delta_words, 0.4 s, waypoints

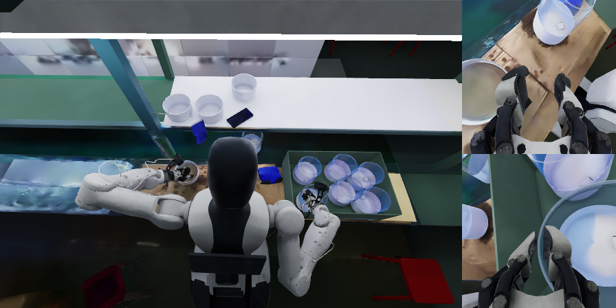R 428 1161 382, -13 59 80, 89 42 -17, 8. L -262 1099 477, 76 56 34, 57 -29 -77, 33. Camera 1356, -1 87 49, 100 1 0

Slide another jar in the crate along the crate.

R right 35 up 8 near 9 tipaway 1 tipleft 1 close 8 L right 0 open 1
